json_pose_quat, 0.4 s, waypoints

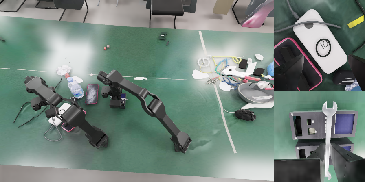R 268 160 71, 5 0 -100, 100 -1 5, 5. L 164 519 112, -6 13 -99, 90 44 0, 63. Camera -157 24 921, 49 2 -87, 5 -100 1
{"right": {"position": [0.268, 0.160, 0.071], "rotation": [0.020, 0.710, 0.703, 0.018], "gripper": 0.005}, "left": {"position": [0.164, 0.519, 0.112], "rotation": [0.060, -0.528, -0.846, -0.039], "gripper": 0.063}}

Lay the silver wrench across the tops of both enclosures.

{"right": {"position": [0.268, 0.160, 0.057], "rotation": [0.019, 0.712, 0.702, 0.018], "gripper": 0.000}, "left": {"gripper": 0.062}}
